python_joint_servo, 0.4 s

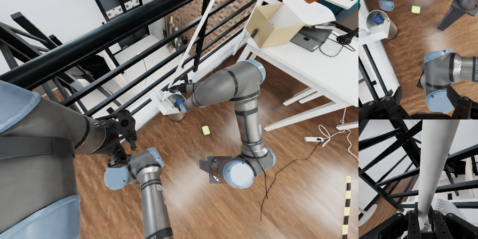R joints -64 -145 -105 39 138 11, 588 81 600, 19 92 -34, 76 -36 -54, 21. L joints -65 -34 -112 -124 90 92, 122 188 922, 0 0 -100, -92 -38 0, 87. Camera 78 -7 1322, 33 0 -94, -1 -100 0
right.servo_j([-1.114, -2.529, -1.832, 0.686, 2.413, 0.193])
right.gripper.move(0.021)
left.servo_j([-1.141, -0.599, -1.950, -2.162, 1.570, 1.598])
left.gripper.move(0.087)

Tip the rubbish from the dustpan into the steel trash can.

right.servo_j([-1.184, -2.589, -1.739, 0.695, 2.516, 0.298])
right.gripper.move(0.000)
